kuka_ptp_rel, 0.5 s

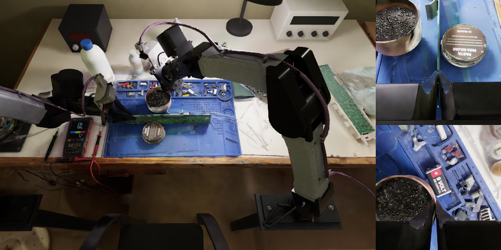R joints 44 126 100 -23 -10 -12, 386 -29 67, 35 58 -74, 86 -51 1, 4. L joints -37 112 47 40 49 21, 279 69 46, 2 -96 -28, -100 -2 -2, 2. Camera -77 -108 628, 49 -1 -87, 0 -100 1

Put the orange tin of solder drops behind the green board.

R: PTP_REL {A1 0.16, A2 0.85, A3 -3.37, A4 4.19, A5 0.10, A6 -0.06}
R: GRIP(0.0)
L: GRIP(0.0)
